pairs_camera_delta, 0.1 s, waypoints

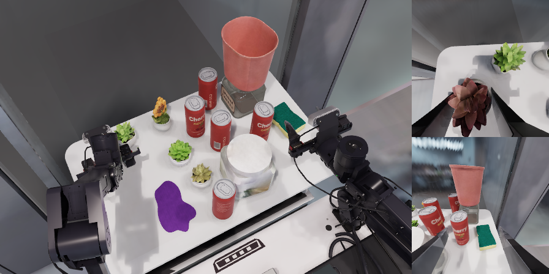R 252 -46 1028, -41 -69 59, 91 -39 17, 87. L -272 66 1114, -27 -7 96, 90 -37 23, 61. Camera 1035, 0 -53 -85

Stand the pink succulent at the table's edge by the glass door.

L: position x=-37 y=-14 z=+8 rotation rx=+0.1 ry=+0.1 rz=+1.4 grip=-41
